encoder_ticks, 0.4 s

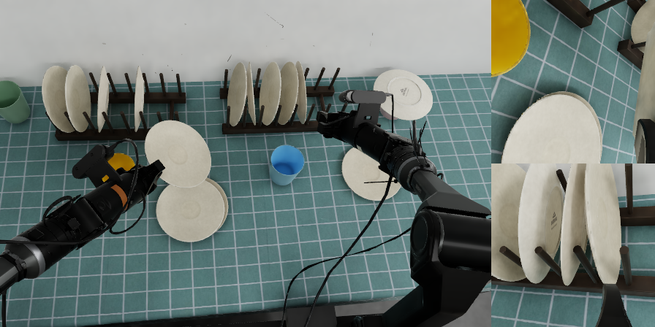R joints -12 102 -53 -82 -26 80, 457 -297 148, 75 27 -61, 14 -96 -26, 46. L joints -35 81 -43 29 7 -92, 326 85 173, 64 -42 -64, 23 -70 68, 4. Camera -1 -6 910, 42 -11 -90, -7 -99 9
1917,3205,1440,1116,1753,2963,46,1648,2970,1553,2372,2133,1000,4

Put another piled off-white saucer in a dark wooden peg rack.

1812,3172,1559,1173,1686,3052,47,1606,3029,1369,2522,2358,978,0
